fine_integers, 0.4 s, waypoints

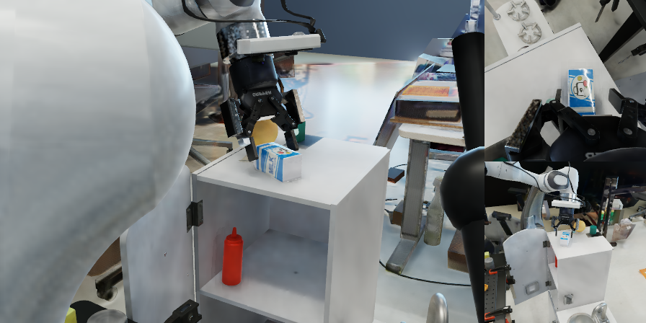R 645 210 35, -19 -45 -87, -93 37 2, 79. Camera -92 -243 341, 77 54 -35, 58 -82 0
64532,21027,3549,15189,-22180,3762,7895

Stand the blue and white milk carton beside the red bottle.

65264,21138,1896,15197,-22118,4040,7946
